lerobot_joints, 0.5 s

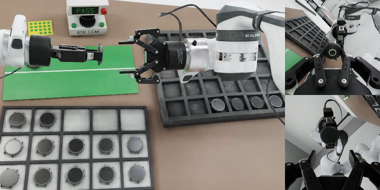R joints 6 8 3 -128 92 94 1, 479 -59 243, -10 99 -1, -72 -8 -69, 70. L joints -20 7 -3 -129 -102 110 91, 495 1 226, 5 -99 -10, -71 -11 70, 46. Camera 3 -1 858, 51 -15 -85, -4 -99 15
{"right_j1.pos": 5.8, "right_j2.pos": 8.4, "right_j3.pos": 2.8, "right_j4.pos": -127.9, "right_j5.pos": 91.8, "right_j6.pos": 93.8, "right_j7.pos": 0.6, "right_grip.pos": 80, "left_j1.pos": -20.4, "left_j2.pos": 6.7, "left_j3.pos": -3.3, "left_j4.pos": -128.7, "left_j5.pos": -102.1, "left_j6.pos": 110.1, "left_j7.pos": 90.9, "left_grip.pos": 52}

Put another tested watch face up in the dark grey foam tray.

{"right_j1.pos": 7.0, "right_j2.pos": 11.5, "right_j3.pos": 3.8, "right_j4.pos": -125.6, "right_j5.pos": 95.3, "right_j6.pos": 96.2, "right_j7.pos": -2.1, "right_grip.pos": 80, "left_j1.pos": -20.6, "left_j2.pos": 8.9, "left_j3.pos": -4.5, "left_j4.pos": -128.0, "left_j5.pos": -107.8, "left_j6.pos": 107.1, "left_j7.pos": 94.1, "left_grip.pos": 7}
